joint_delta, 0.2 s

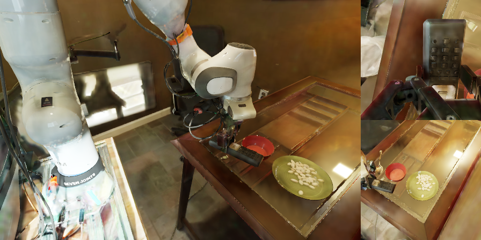R joints 3 7 -15 -143 0 150 54, 461 -104 90, 0 -2 -100, 91 42 -1, 50. Camera 100 -485 577, 34 73 -59, 89 -45 -3

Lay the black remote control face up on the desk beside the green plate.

R461536501544541489372460
